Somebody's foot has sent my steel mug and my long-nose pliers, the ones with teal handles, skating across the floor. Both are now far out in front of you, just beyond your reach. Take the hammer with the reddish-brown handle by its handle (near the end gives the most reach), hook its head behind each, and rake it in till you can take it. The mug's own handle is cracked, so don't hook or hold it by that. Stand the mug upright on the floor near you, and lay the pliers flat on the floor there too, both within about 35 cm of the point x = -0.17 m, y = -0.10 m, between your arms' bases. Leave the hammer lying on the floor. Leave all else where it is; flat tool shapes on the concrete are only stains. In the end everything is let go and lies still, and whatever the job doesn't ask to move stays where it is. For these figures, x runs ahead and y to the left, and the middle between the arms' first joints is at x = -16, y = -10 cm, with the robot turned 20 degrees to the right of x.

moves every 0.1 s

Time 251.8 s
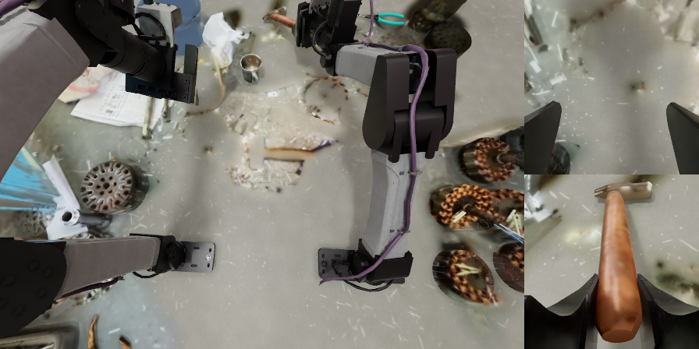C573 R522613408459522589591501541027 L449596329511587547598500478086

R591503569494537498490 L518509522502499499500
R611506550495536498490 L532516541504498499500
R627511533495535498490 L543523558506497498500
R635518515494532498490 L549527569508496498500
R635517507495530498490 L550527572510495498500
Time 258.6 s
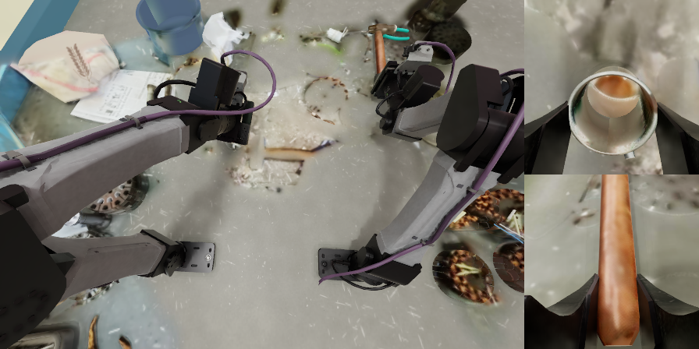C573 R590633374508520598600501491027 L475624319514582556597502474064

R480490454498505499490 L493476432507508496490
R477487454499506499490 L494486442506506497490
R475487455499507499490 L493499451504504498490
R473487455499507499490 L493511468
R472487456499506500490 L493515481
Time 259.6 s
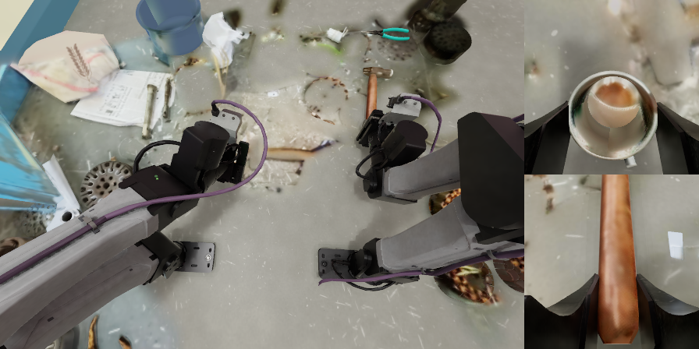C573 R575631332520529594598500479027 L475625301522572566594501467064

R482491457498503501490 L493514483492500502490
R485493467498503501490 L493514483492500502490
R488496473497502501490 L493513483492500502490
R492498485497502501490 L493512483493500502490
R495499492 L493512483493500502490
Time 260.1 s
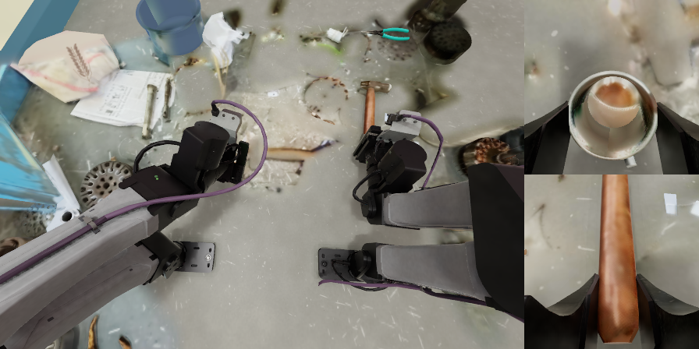C573 R571629321522530593597500477027 L475625301522572566595501467064

R496500496 L493512483493500502490
R497501497 L493513483492500502490
R497501497 L493514483492500502490
R497501497 L493513483492500502490
R497501497 L493512483493500502490
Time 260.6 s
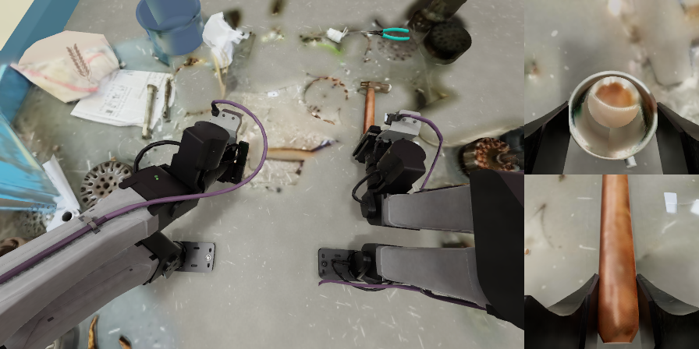C573 R570628320522530593597500476027 L475625301522572566595501467064

R498502498 L493512483493500502490
R499502498 L493513483493500502490
R499502499 L493513483492500502490
R499502499 L493513483492500502490
R499502499 L493513483492500502490
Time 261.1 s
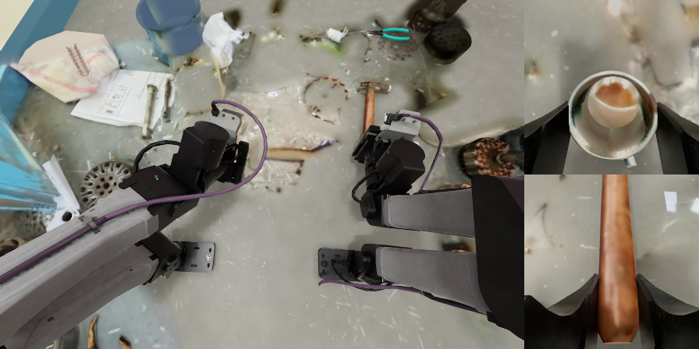C573 R570628320523531592597500476027 L475625301522572566595501467064

R500502499 L493512483493500502490
R500502499 L493512483493500502490
R500502499 L493512483493500502490
R500502499 L493513483492500502490
R500502499 L493514483492500502490
R500500500500500500490 L500500500500500500490
L500500500
hold
L498501496
L497503494497500501490
L497503493497500501490
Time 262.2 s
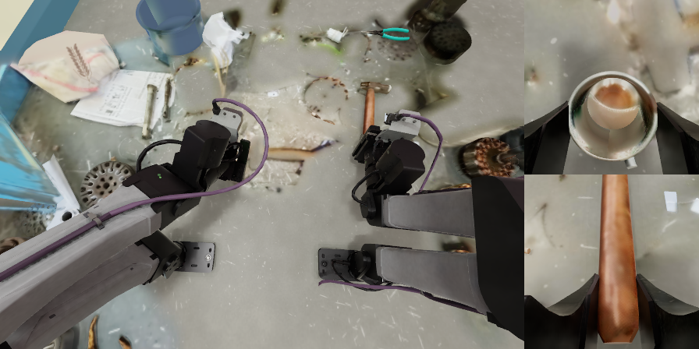C573 R570628320523531592597500476027 L476625303522571567595501468064

L497503493497501501490
L497503493497501501490
L497503493497501501490
L496503493497500502490
L496503493497500502490
L496503493497500502490
R500497509500496500490 L497503493497501501524
R499494518501493499490 L497503493497501501524
R478491536501483499490 L497502493497501501521
R459488552502475499490 L499496496
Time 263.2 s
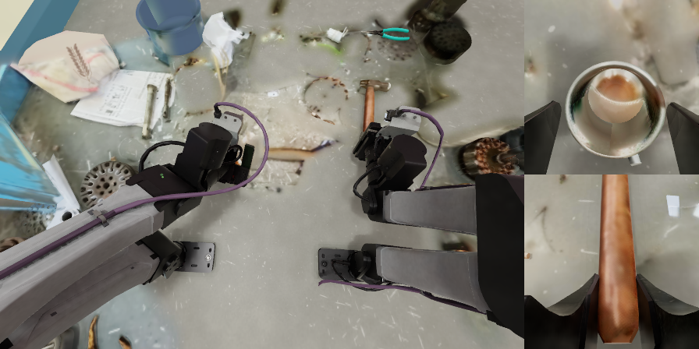C573 R570628323521532592598500478027 L474628301520574564595502467086

R436487562503468499490 L501493499
R417487564504463500490 L502492501
R415487570504465500490 L502481503
R423488575503468500490 L502472503
R439489581502476500490 L494456506500498499500
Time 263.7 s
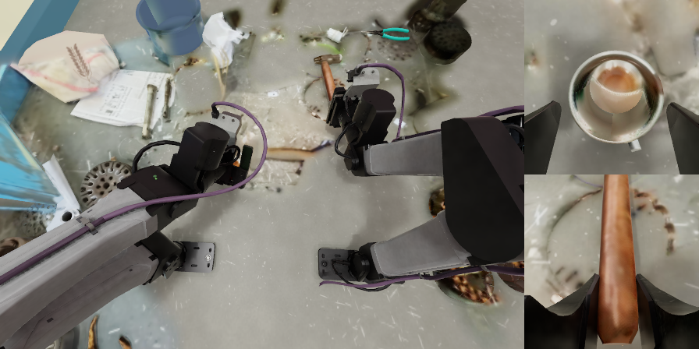C573 R546625349492532594600500508027 L474624300521574563594501467086

R452490584502481500490 L486442510499497500500
R461491586501486500490 L464444511495493502500
R465491587501488500490 L447454508491492504500
R470490587501490499490 L437465503487492506500
R474491586501491499490 L438469500485495506500
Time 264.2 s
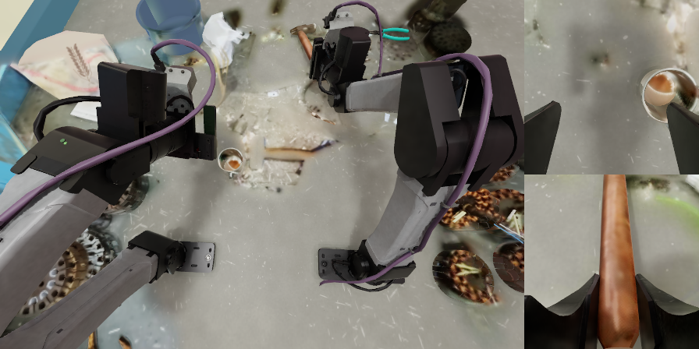C573 R535621385482532593598501518027 L456602306510577563599499485086

R488488583502495499490 L453474498486499505500
R500487579503499499490 L465481498488501504500
R517483574504504499490 L483492495491504502500
R529479572505507500490 L494497495494506501500
R553481559505510500490 L499498498497505501500
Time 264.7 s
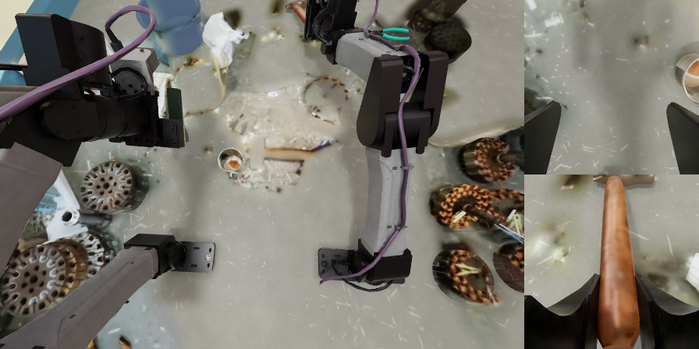C573 R534614415482530594598501518027 L444597305506584554599500490086

R574485546504512499490 L500497501499505501500
R591493526502513499490 L500496504500503501500
R600496514502514499490 L500495505500503501500
R599503495502514501490 L500495505
R593506484502513502490 L499497503
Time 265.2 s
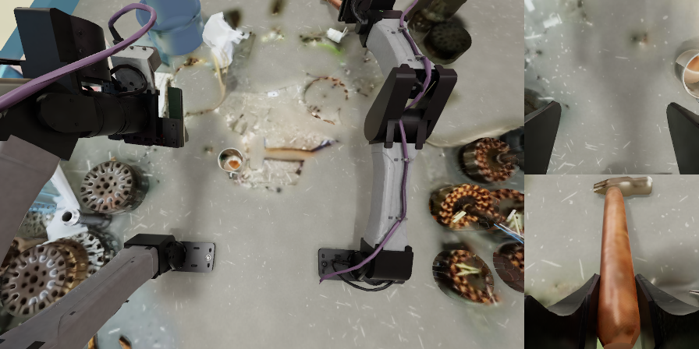C573 R563614422495531595600503504027 L445596306507584553599500487086

R584509470502512504490
R579496463505512505490
R572486459509512506490
R566483459511512506490
R550483462514510504490
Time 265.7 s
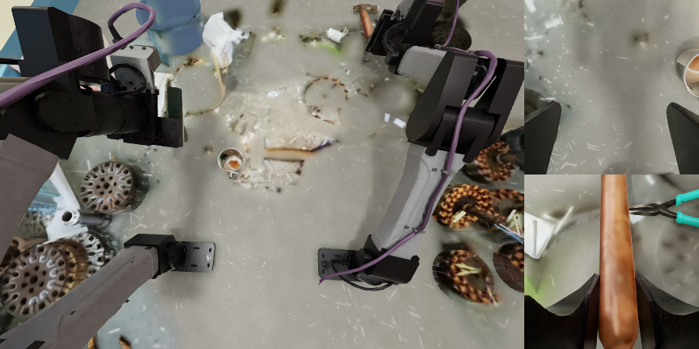C573 R586626403503537593599512492028 L444596306507584553599501486086

R533483465515507503490
R519480475516504502490
R513477483515503502490
R512476493513501500490
R511476499511501499490
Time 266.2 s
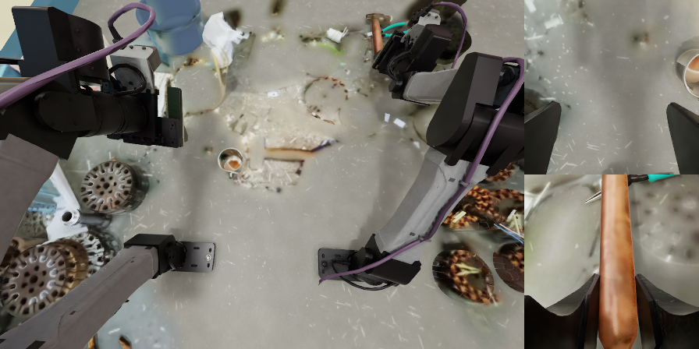C573 R590628392506531595598518488028 L444596306507584553599501486086

R511476503509500499490
R511476504509501498490
R510475504509501498490
R511475504509501498490
R510476504508500498490
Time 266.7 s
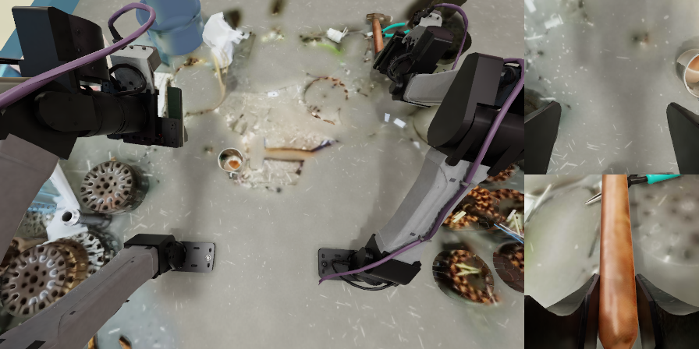C573 R591627391506529595598518488028 L444596306507584553599501486086

R509478504507501498490
R507480504506501498490
R504484504505501498490
R502488504504501499490
R501494503
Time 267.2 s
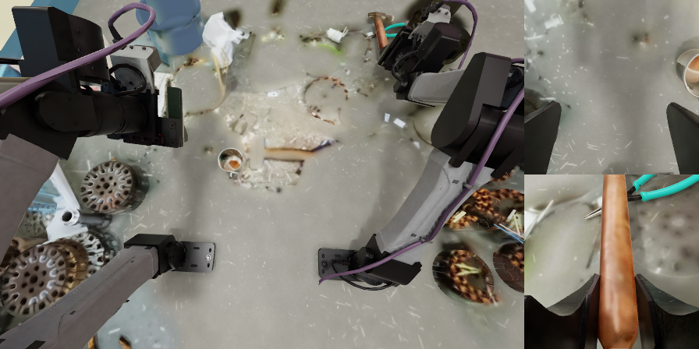C573 R593623392506525597598518489027 L444596306507584553599501486086

R501495502
R501495502
R501496502
R501496502
R501497502
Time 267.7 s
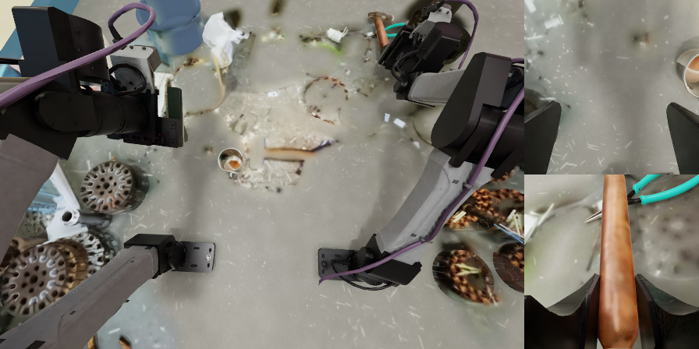C573 R593623392507524597598518489027 L444596306507584553599501486086

R500498501
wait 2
R502500497
R503500492
R506500485500500501490
R508501478
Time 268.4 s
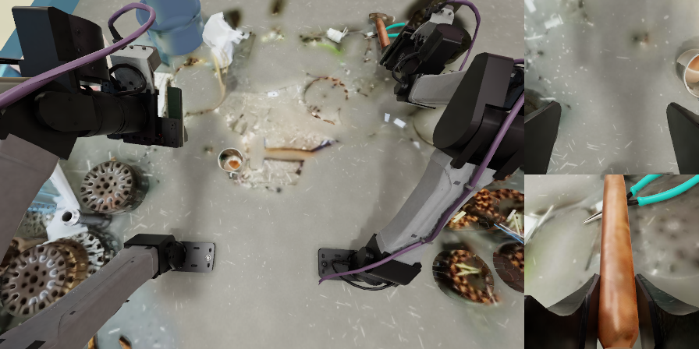C573 R594622390508522597598518488027 L444596306507584553599501486086

R508503473
R507505470498498502490
R503507467498497502490
R498509466498497502490
R490511463497499502490
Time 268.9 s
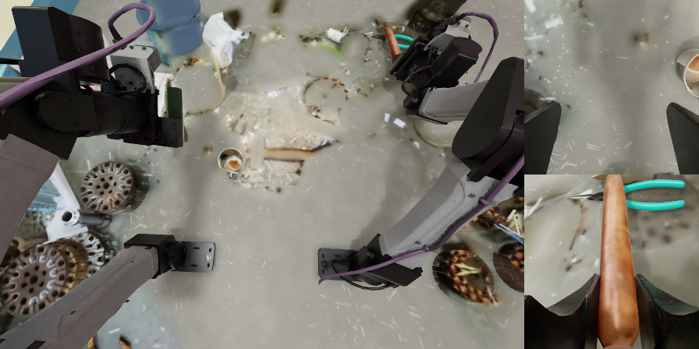C573 R599620379511520597597518485027 L444596306507584553599501486086

R483512462496500502490
R477514461496502502490
R474515462495504503490
R472517463495505503490
R470517463494506503490
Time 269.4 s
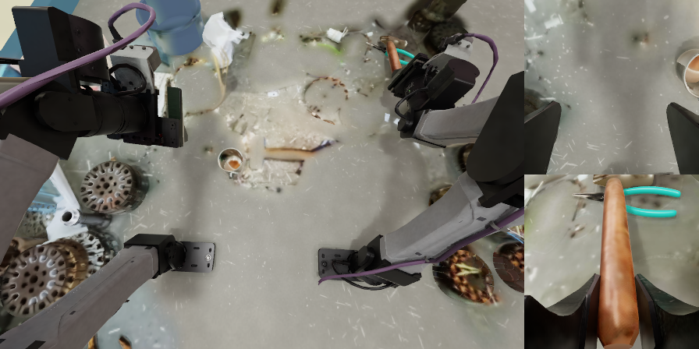C573 R594618364518520596596518478027 L444596306507584553599501486086

R467518462494506503490
R466519462494506503490
R464520462494506503490
R463519462493506503490
R462519461493506504490
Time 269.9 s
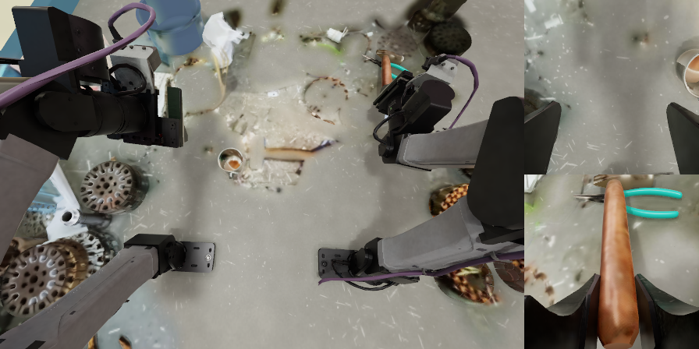C573 R583618350528520594593518468027 L444596306507584553599501486086

R462519461493506504490
R463520460493506504490
R464520460492507503490
R466520461492507503490
R469522462491507502490
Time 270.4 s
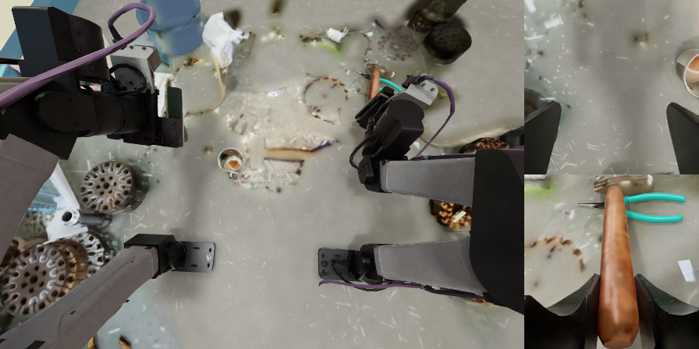C573 R570615338536519591590520460027 L444596306507584553599501486086

R475525466490505502490
R481528469489505502490
R489530477488503501490
R493532482487501500490
R496533485487500500490
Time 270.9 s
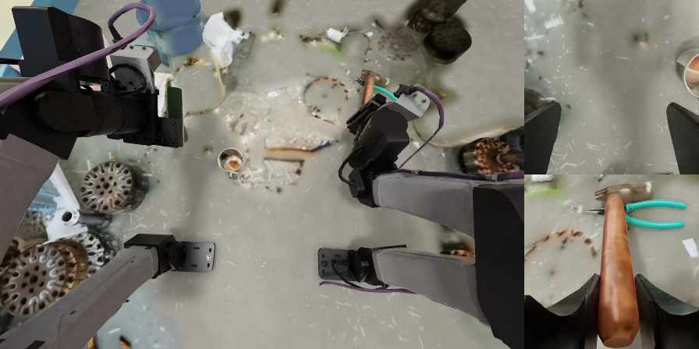C573 R565613333541517590587523456028 L444596306507584553599501486086

R496533485486499500490
R496534485486499499490
R496534485486499499490
R496533486486499499490
R497532487487499499490
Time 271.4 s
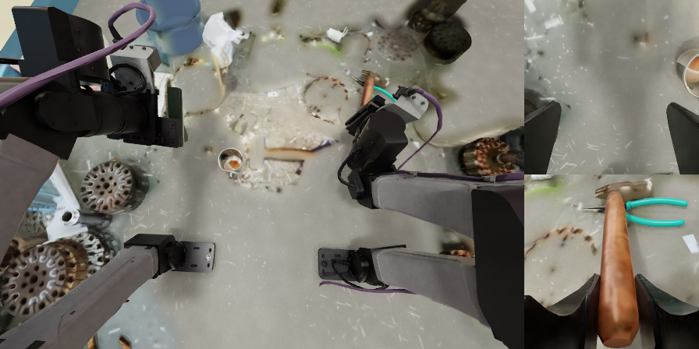C573 R565614332541518590587524456028 L444596306507584553599501486086

R498530489487499499490
R499528490488499498490
R500525492489499498490
R501524492489499498490
R501520493490500498490
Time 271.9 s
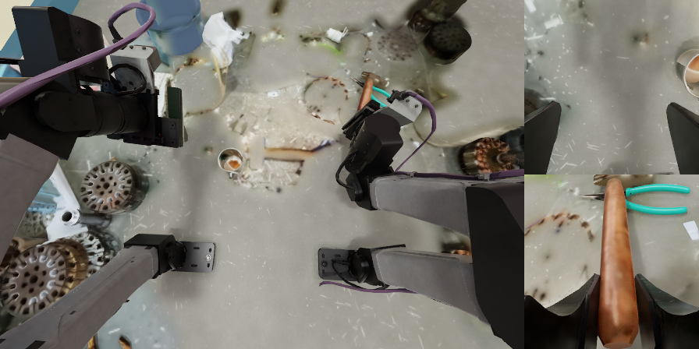C573 R563618330539523589587521456028 L444596306507584553599501486086

R502515494493500499490
R503509496495501499490
R503504498
R503504498
R503502499
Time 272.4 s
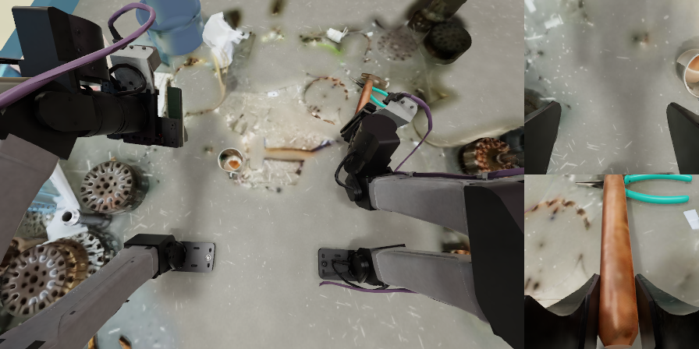C573 R563620329539526589588519456028 L444596306507584553599501486086

R504501499
R504501499
R503500499
R503500500
R503499500
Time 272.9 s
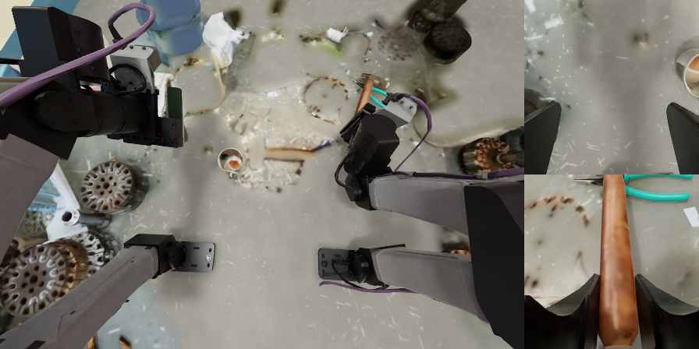C573 R563621329538527588588519456028 L444596306507584553599501486086

R503499500
R503499500
R503498500
R503498500
R506497508500500500490
R509497515
R510495529499496500490
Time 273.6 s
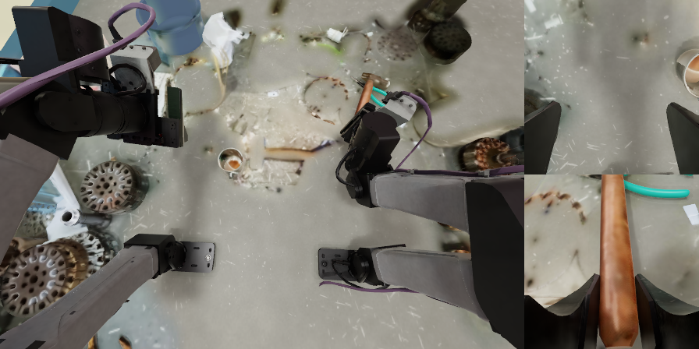C573 R564623330538530587588517455028 L444596306507584553599501486086

R510492541499492499490
R492491548502479497490
R472490552505466496490
R446490547509456493490
R426487544513448492490
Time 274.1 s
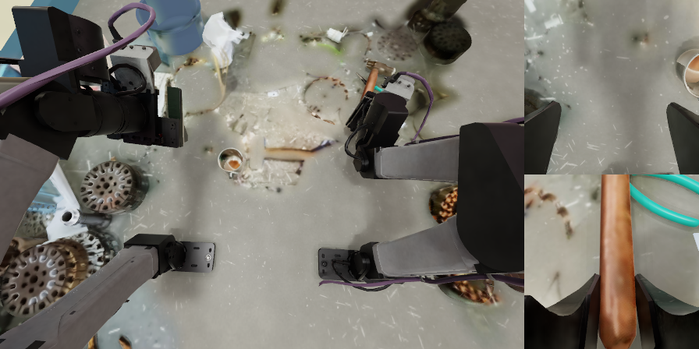C573 R569629341531538587593507464027 L444596306507584553599501486086

R416483551518446492490
R408483558519443493490
R415484554520449495490
R425486544521457497490
R437488527518465500490
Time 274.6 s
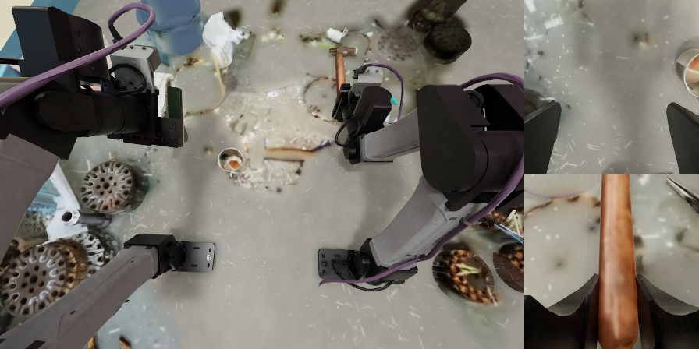C573 R557633355504530595600500495027 L444596306507584553599501486086

R445491516515471501490
R449491507511475501490
R452491504509477501490
R454492503507478501490
R454492503507478501490
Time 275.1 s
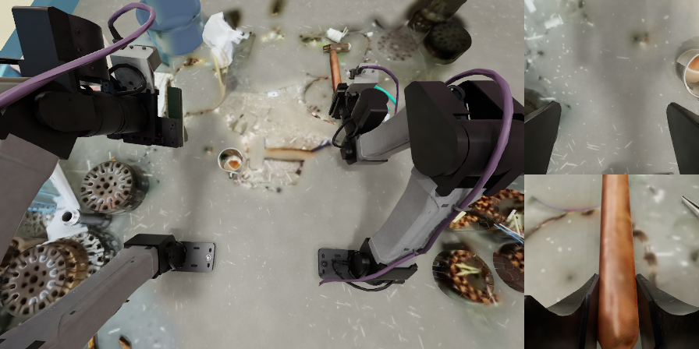C573 R555633359499523597600499501027 L444596306507584553599501486086

R454492503507478501529
R454492502506478501529
R457492502505479501525
R471492500504484502500
R484493501503489502500
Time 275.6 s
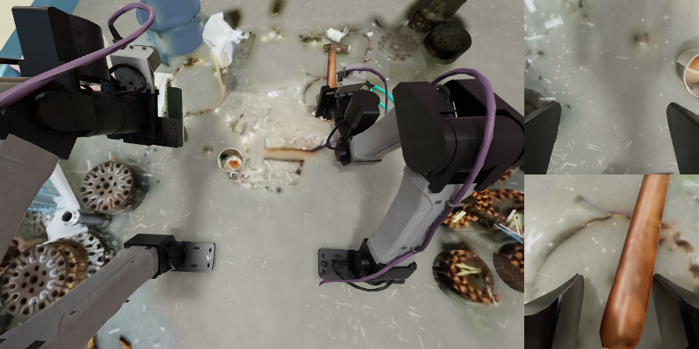C573 R545633359485520597599499516055 L444596306507584553599501486086

R490493501503493502500
R494493501503495501500
R499479499498497500509
R502465496493497499509
R516456494483493496513
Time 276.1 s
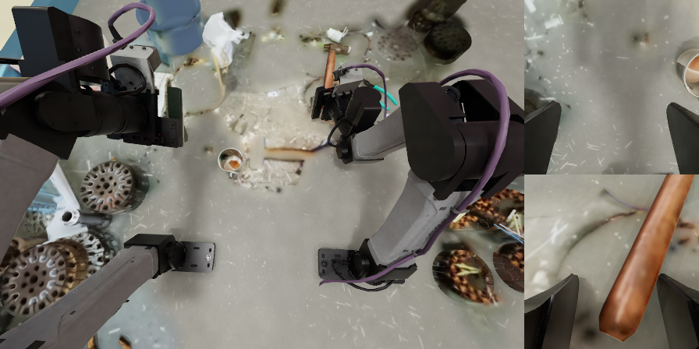C573 R542631357475527593597501525065 L444596306507584553599501486086

R530449496476489492508
R546461499472486489507
R551488492465483487500
R547515480459480485500
R544526473456478484500
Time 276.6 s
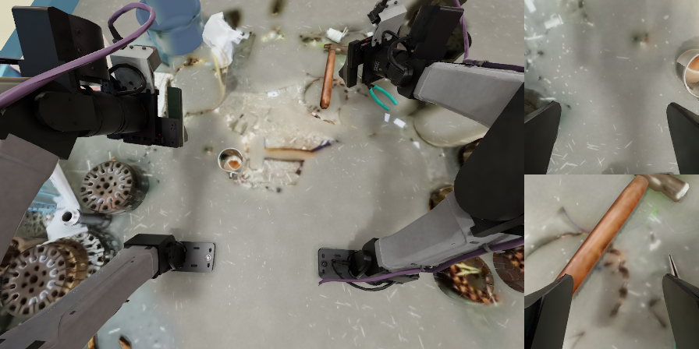C573 R560613366467553578590495542073 L444596306507584553599501486086

R543530470456477482500
R544526467457477481500
R543524466460478480505
R544523466463479478505
R537524464468484480500
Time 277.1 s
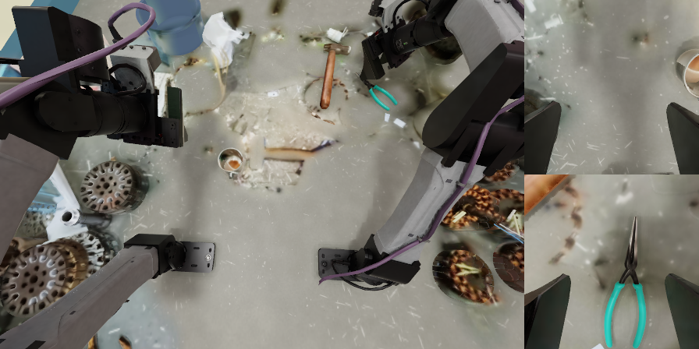C573 R575620370466584543574495567077 L444596306507584553599501486086

R531522464472488483500
R522514463479493488500
R517505469485497491500
R514499473489500493500
R514497481492501494500
